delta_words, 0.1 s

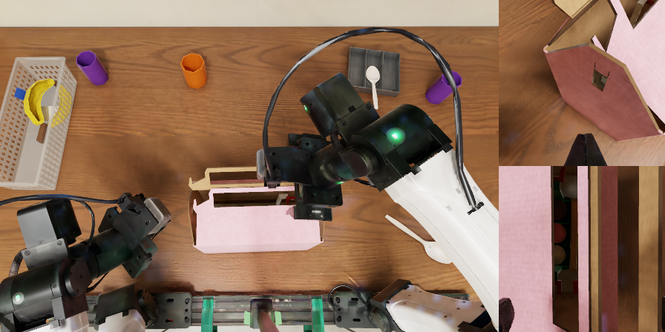R 75 548 155, -41 91 -1, -4 -1 100, 91. L -149 590 95, 56 67 48, 66 0 -75, 0. Camera 788, 1 94 33, 100 -1 0

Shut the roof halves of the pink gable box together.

R right 3 down 8 near 6 tipnear 1 tipright 1 open 1 L right 0
